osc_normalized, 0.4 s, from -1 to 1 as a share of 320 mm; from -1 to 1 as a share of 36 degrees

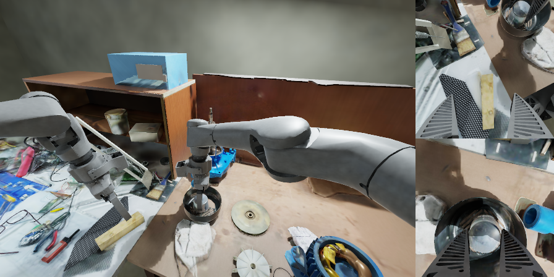R 556 46 39, 0 0 -100, 100 -9 0, 68. L 457 337 130, 12 -13 -98, -71 -70 0, 119. Base. Camera 46 22 651, 87 -1 -50, -1 -100 0

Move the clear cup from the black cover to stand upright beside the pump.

[0.003, -0.004, 0.014, -0.006, -0.005, 0.003, -0.09, 0.000, 0.000, 0.000, 0.000, 0.000, 0.000, -0.99, 0.000, 0.000, 0.000]
